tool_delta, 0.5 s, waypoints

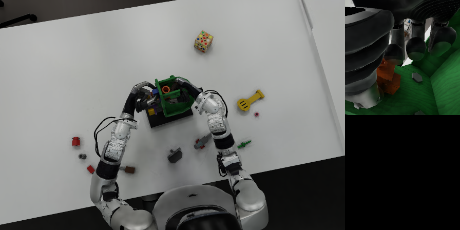R -22 690 240, -91 30 -28, 29 0 -96, 36, tips -9 -76 134, -10 -124 133, 2 -77 89, 16 -82 84, 33 -86 75. L -52 649 232, 96 1 29, -29 3 96, 17, tips -4 81 132, -6 111 131, 3 80 84, 18 83 80, 32 84 73. Camera 864, 0 97 24, 100 0 0

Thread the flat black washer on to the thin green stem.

R501499494501502500504t500499500i500500500r500500500 L498501496499499501505t500500500i500500500r500500500
